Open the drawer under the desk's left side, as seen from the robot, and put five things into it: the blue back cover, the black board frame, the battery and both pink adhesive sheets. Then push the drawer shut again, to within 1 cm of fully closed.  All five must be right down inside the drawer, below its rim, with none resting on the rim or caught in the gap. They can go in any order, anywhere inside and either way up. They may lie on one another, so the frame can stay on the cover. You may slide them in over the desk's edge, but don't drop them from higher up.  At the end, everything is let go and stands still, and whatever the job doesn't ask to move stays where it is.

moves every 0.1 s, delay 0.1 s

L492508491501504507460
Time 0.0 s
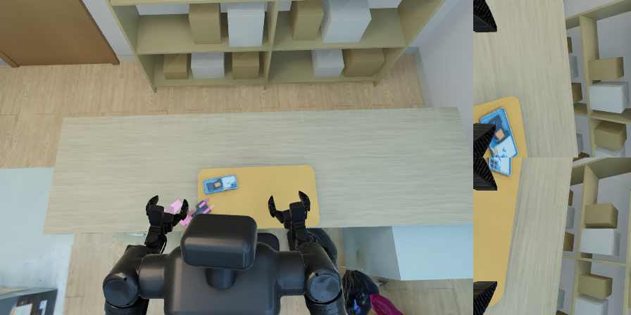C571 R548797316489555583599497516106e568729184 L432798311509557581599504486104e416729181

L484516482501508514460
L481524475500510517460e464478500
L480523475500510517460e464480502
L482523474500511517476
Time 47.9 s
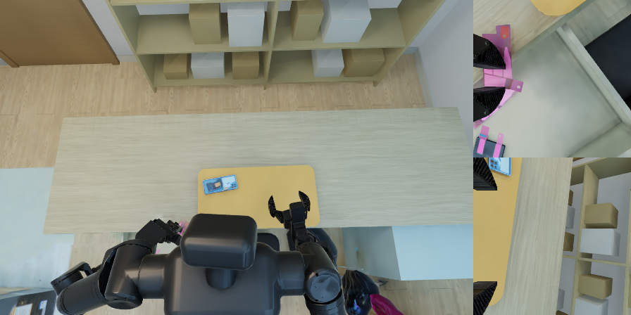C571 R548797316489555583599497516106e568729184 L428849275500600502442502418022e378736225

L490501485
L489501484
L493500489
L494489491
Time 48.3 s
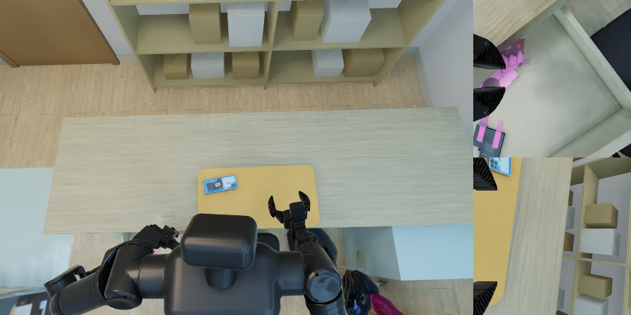C571 R548797316489555583599497516106e568729184 L424849270500600501443501418022e375731223

L494478492
L496484494
L500494497
hold
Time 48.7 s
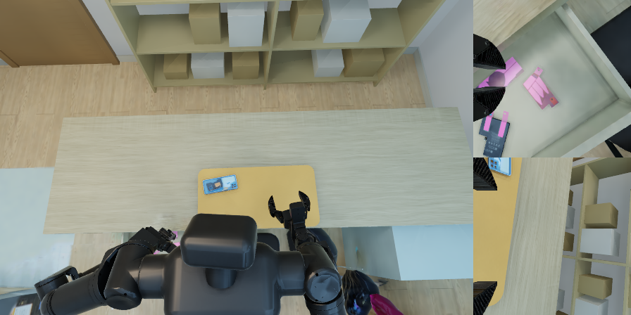C571 R548797316489555583599497516106e568729184 L423844268500600501442501418022e373728223

hold
hold
hold
L509500511500497501540
L519500521500493501540
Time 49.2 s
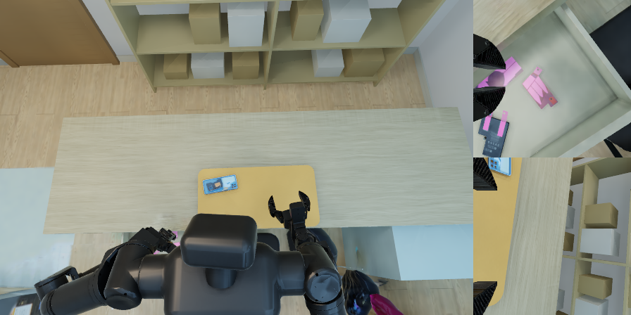C571 R548797316489555583599497516106e568729184 L423844269499600500444500417030e374730223

L527501529501491499540
L525501528500491499540
L524501529500491500530
L525501529501491500520
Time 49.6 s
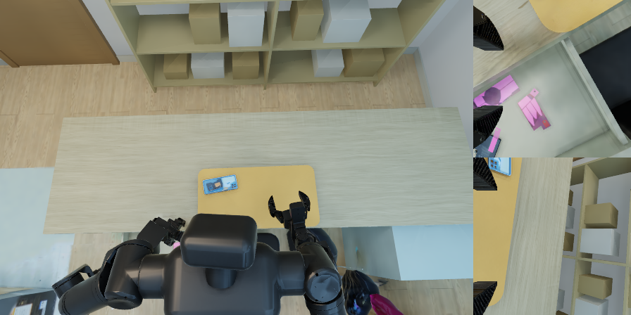C571 R548797316489555583599497516106e568729184 L434844282499600500456500410085e384742225

L526501528501491499508
L526501528500491499500
L525501528500491500500
L526501529501491500500
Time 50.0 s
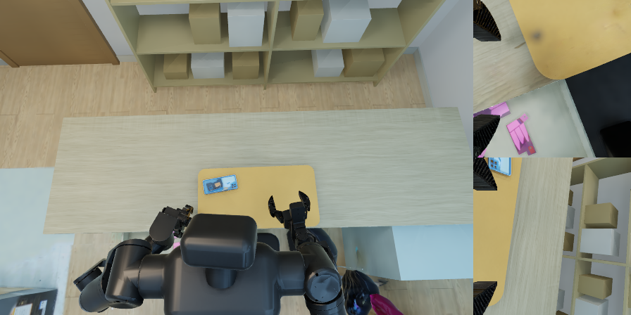C571 R548797316489555583599497516106e568729184 L442844291499600500467500406090e394750228

L526501528501491500500
L526501528500491499500
L526501528500491499500
L525500528500491500500
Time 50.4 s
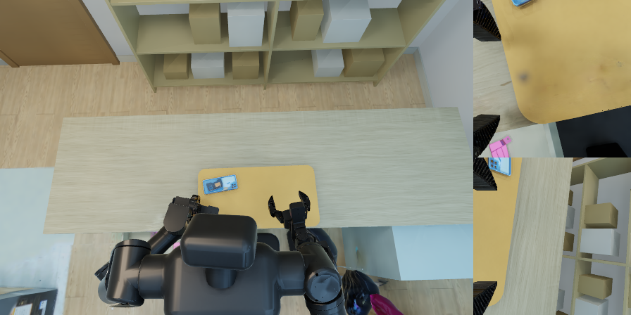C571 R548797316489555583599497516106e568729184 L453844304499600500482500402090e408758236

L526500527500491500500
L526501528500492500500
L525501528500492500500
L525500528501491500500
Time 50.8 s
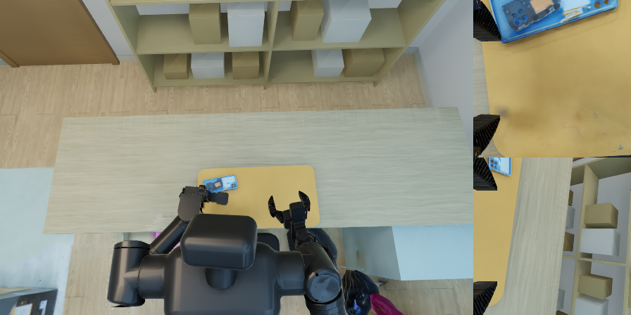C571 R548797316489555583599497516106e568729184 L461844314499600500492500400090e419762244

L525500527501491500500
L526500527500492500500e525499534
L523500526500492500500e520496535
L519499525501494501500
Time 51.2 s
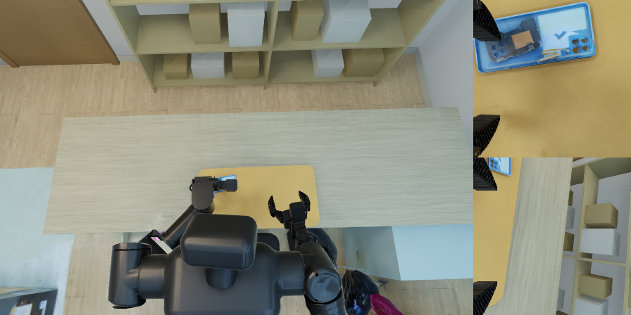C571 R548797316489555583599497516106e568729184 L470844324499600500506500400090e429763254

L517500518500495500500
L510500510
L507500508500498500500e502496516
L507500509500497500500e501495519
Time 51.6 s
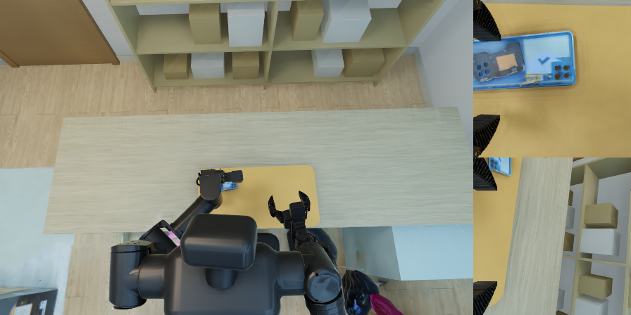C571 R548797316489555583599497516106e568729184 L475845329499600500512500401090e435761262

L507499511
L507499508501499501500
L507500506500498500500
L506500506e502495514
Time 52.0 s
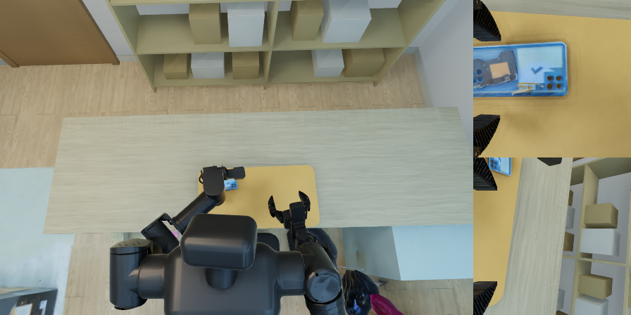C571 R548797316489555583599497516106e568729184 L477845332499600500515500401090e436759267

L505500507500498500500e500494516
L504499508
L503500504
L503500501
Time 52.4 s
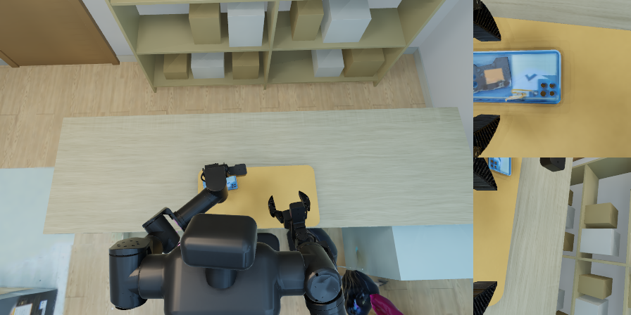C571 R548797316489555583599497516106e568729184 L478844334499600500516500401090e437758270

hold
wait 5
L500504500
L500507501500499500500
L500508500
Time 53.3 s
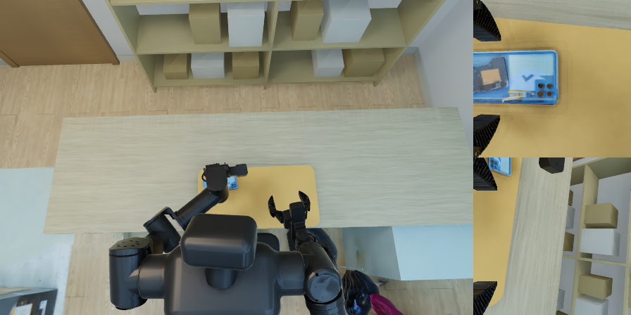C571 R548797316489555583599497516106e568729184 L479846335499600501516501401090e438758270

L500508500
L499508500e497497508
L499508500e496496509
L496505503501499501500
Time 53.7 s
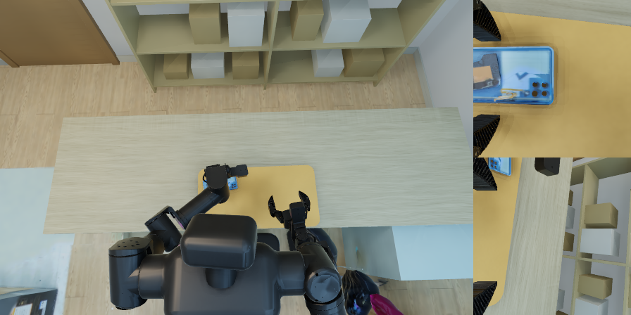C571 R548797316489555583599497516106e568729184 L479849335499600500517501401090e438758272

L497503501
hold
hold
hold
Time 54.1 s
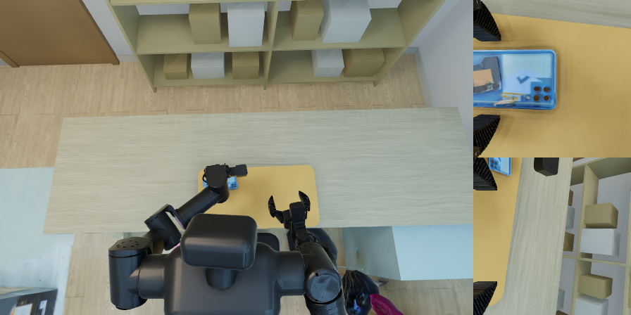C571 R548797316489555583599497516106e568729184 L479850335499600501518501402090e438757272

L500500499500500500460
L500500499500500500460
L500500500500500500460
L500500500500500500460
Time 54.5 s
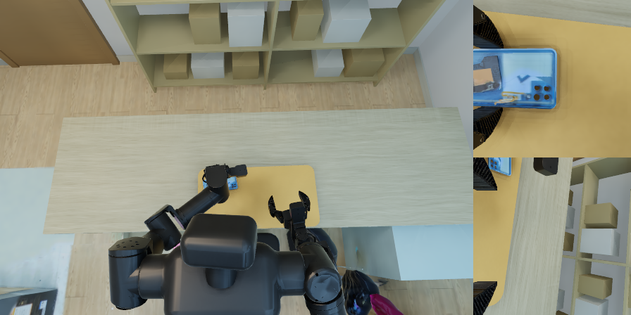C571 R548797316489555583599497516106e568729184 L479850335499600501518501402071e438757272

L500500500500500500460
L500500500500500500460
L500484500
L500468501
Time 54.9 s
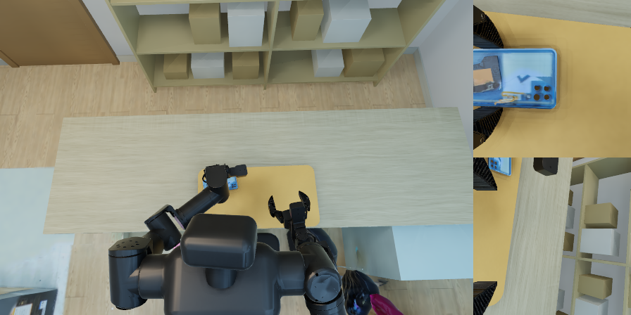C571 R548797316489555583599497516106e568729184 L478848334499600499518500402071e437757272

L501475504
L502491503
hold
hold
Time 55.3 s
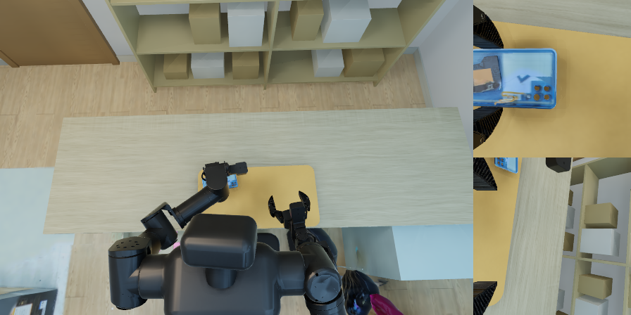C571 R548797316489555583599497516106e568729184 L479842335499600500518501402071e433758272

hold
L491499488
L483499476500502500490
L479501468
L480500468500502500490
L480499468500502500490e469501483
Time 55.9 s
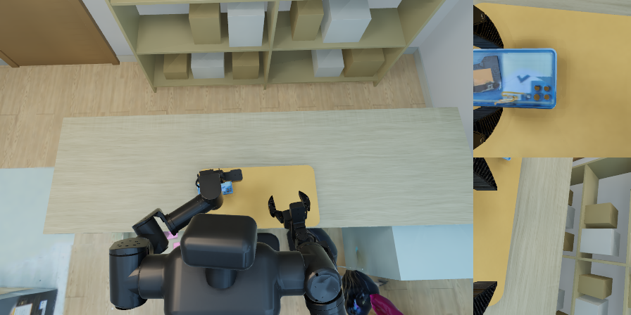C571 R548797316489555583599497516106e568729184 L471841325499600501516501401071e424759266

L480500468499503500490e469499483
L481499469499503500490
L481499468
L480500467500502500490
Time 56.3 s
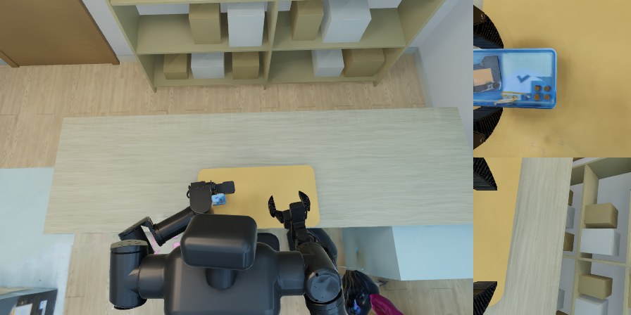C571 R548797316489555583599497516106e568729184 L462841311499600501513501401072e411758256

L480500468
L480500467500502500490
L480499468500502500490
L479499469499502500490
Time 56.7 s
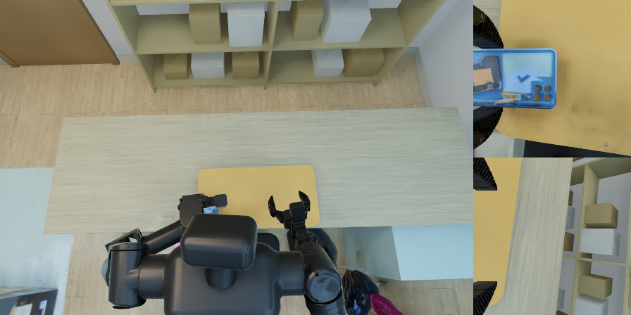C571 R548797316489555583599497516106e568729184 L455841299498600501510501401072e403756248

L479499470499502500490
L479499469500502499490e478488471
L480499468500502499490e479487470
L480499467
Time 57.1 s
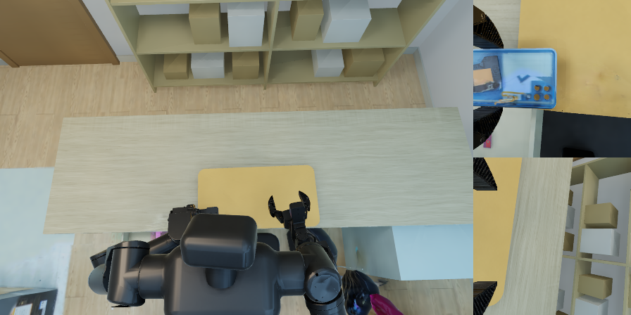C571 R548797316489555583599497516106e568729184 L447840288499600501508501400072e394752238

L480499468499502500490
L480499467
L480499467499502500490
L481499467499502500490
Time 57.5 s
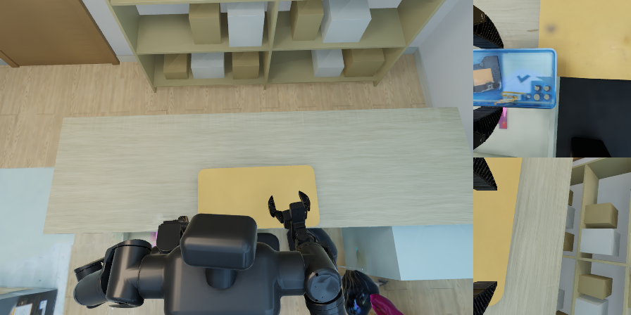C571 R548797316489555583599497516106e568729184 L439840275499600501505501400072e386745228

L481500468500502500490
L481504468500502500490
L481508468
L483517473499502500490
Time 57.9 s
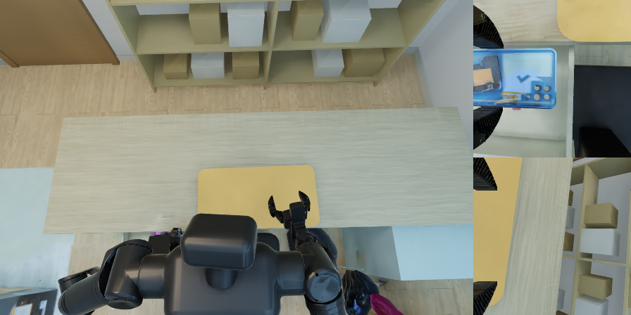C571 R548797316489555583599497516106e568729184 L432842263499600501503501400072e381737221

L486524477
L488531484
L491534488
L495536495
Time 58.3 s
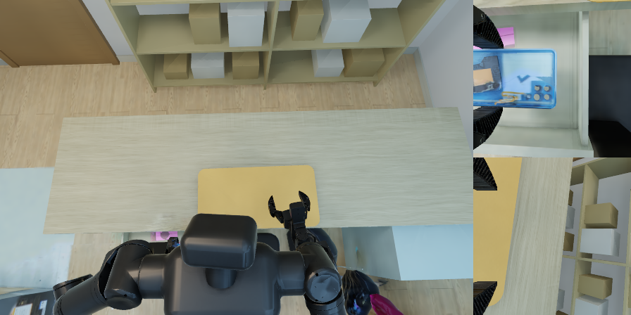C571 R548797316489555583599497516106e568729184 L429853255499600501501501400072e381736218

L496537499
L499522502
L499519500
L501522500
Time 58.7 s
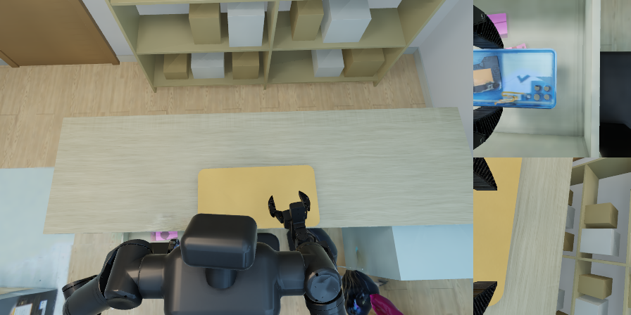C571 R548797316489555583599497516106e568729184 L428864255499600501501501400072e385741218

L500523499
L500513500
L500511500
L501512500
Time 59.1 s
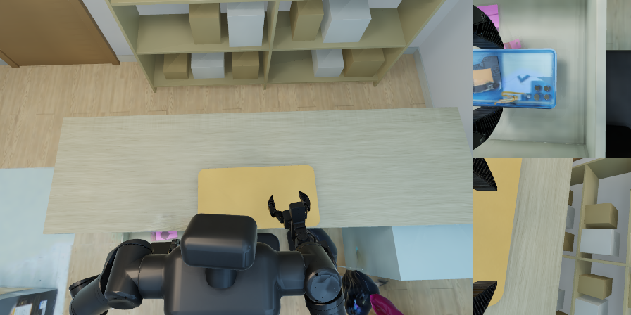C571 R548797316489555583599497516106e568729184 L428871255499600501501501400072e389744219

L501512500
L500509500
L500508500
L501508500
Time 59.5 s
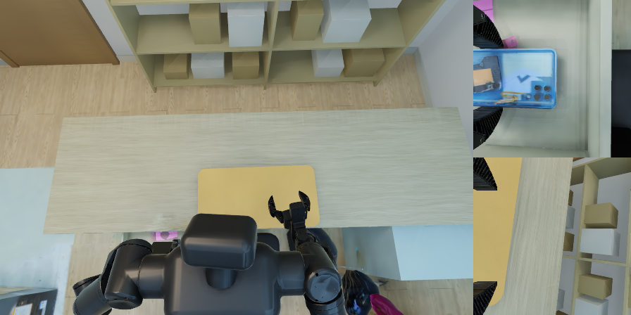C571 R548797316489555583599497516106e568729184 L427874255499600501501501400072e391746220

L502508500
L501508500
L501505500
L501502500
